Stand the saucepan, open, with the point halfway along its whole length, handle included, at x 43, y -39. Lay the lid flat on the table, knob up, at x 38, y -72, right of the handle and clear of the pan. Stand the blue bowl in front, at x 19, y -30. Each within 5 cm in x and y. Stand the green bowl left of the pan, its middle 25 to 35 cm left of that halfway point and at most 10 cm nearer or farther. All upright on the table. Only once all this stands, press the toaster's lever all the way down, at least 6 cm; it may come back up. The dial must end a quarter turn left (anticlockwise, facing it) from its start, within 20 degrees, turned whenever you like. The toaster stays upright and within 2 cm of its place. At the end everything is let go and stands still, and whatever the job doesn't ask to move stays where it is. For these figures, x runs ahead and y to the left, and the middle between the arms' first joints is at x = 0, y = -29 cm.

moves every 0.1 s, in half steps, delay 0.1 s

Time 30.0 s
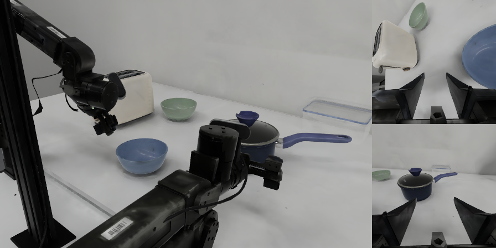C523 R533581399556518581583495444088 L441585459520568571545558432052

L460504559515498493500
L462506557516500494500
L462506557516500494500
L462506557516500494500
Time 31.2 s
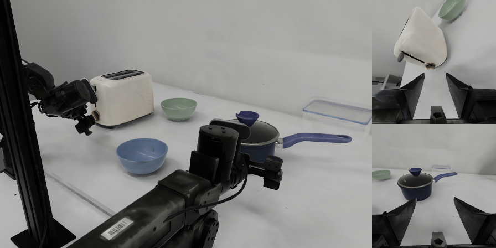C523 R533581399556518581583495444088 L420590486521544587551571452052

L494500515503502495500
L499500511503504495500
L500500510503504495500
L502498509501504494500
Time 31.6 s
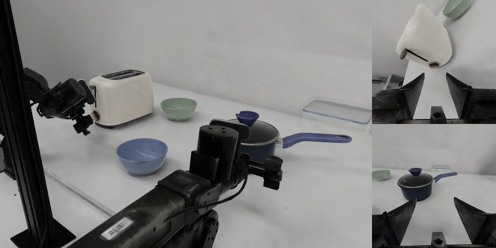C523 R533581399556518581583495444088 L418590489520541589551573455052

L502498509501504494500
L500500510501504494500
L505498506501504494500
L510496500499504493500
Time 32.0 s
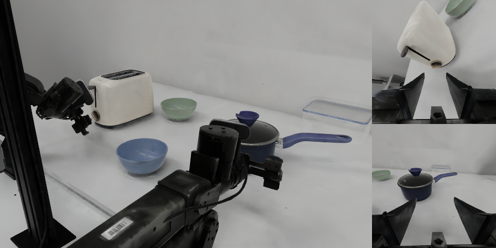C523 R533581399556518581583495444088 L416591491520540589551573456052

L512496498498504494500
L509496498498504494500
L510496497498504494500
L509498498498504494500
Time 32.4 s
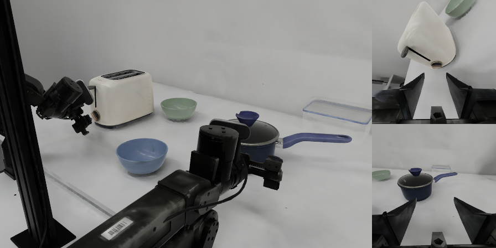C523 R533581399556518581583495444088 L417590491521540589552573455052

L507498499
L504498499
hold
hold
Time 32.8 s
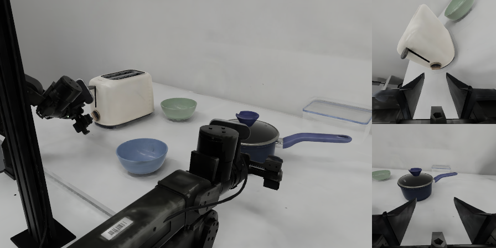C523 R533581399556518581583495444088 L417590490523540589553572454052

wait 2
L501514517499500498494
L501524530497500497494
L505524532
L508510519
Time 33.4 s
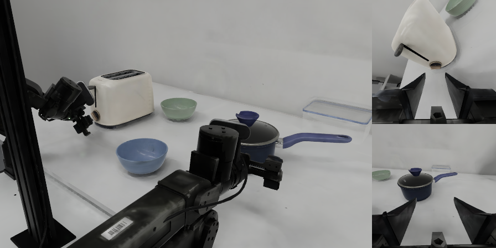C523 R533581399556518581583495444088 L417594495522542588554570453047

L510508518
L508508519500502497500
L508508519
L508504516
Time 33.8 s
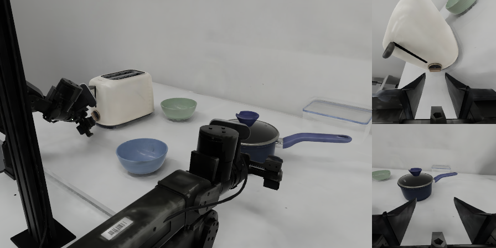C523 R533581399556518581583495444088 L418596498523541588554570453047

L506506513
L506506513
L504506515
L505504512
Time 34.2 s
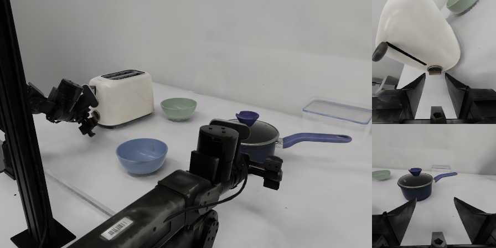C523 R533581399556518581583495444088 L418598501524541588554570453047

L504502507
L501500502
hold
hold
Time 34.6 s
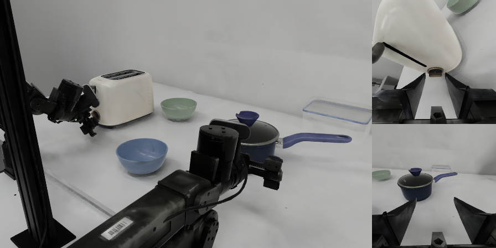C523 R533581399556518581583495444088 L419597502524541588554569453047

hold
L500502500497500500460
L500502500497500500460
L500500500500500500468
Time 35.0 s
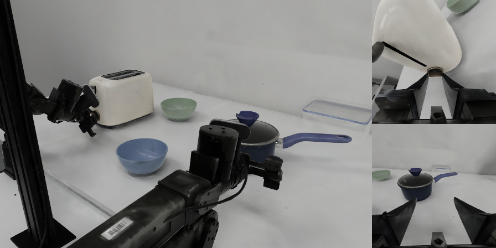C523 R533581399556518581583495444088 L419598501525542588554569452031

L500500500500498500471
L501498502500498500471
L498498501500498500471
L500500500490500488490
